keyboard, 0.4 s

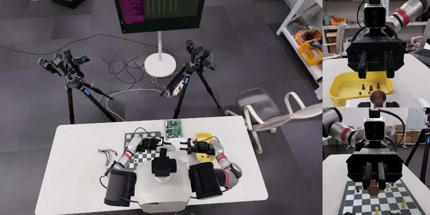R 142 1258 359, -100 0 7, 7 0 100, 30. L 56 1257 364, 100 0 -7, -7 -1 -100, 11. Camera 1497, -1 88 48, 100 1 0

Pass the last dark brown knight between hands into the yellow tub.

R> a5 r1 x1 L> a1 w1 x11
